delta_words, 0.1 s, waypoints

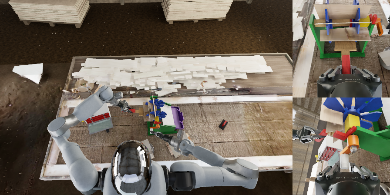R 61 1210 474, -76 41 50, 50 86 6, 23. L -99 1181 639, 56 83 2, 4 -1 -100, 22. Camera 1412, 1 84 55, 100 -2 0

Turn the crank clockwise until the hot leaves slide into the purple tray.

R right 2 down 3 near 1 tipnear 1 tipright 1 close 23 L left 29 up 4 near 2 tipaway 0 close 22
